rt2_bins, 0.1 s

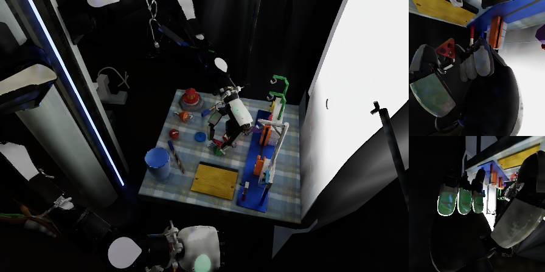R 431 -378 127, -19 73 -66, -98 -12 15, 66, tips 47 123 71, 58 37 85, 27 85 -4, 45 78 -12, 57 81 -32. L 438 -59 107, -41 -88 -24, 91 -37 -19, 35, tips 37 -104 74, 40 -46 80, 18 -76 6, 34 -76 -8, 48 -75 -21. Camera 505 -573 815, -13 59 -79, 98 21 0

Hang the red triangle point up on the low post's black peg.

0 128 128 128 128 128 128 65 128 128 128 128 128 128 128 128 128 128 128 128 128 128 128 131 125 129 123 137 138 201 128 128 128 128 128 128 128 128 128 128 128 128 128 128 128
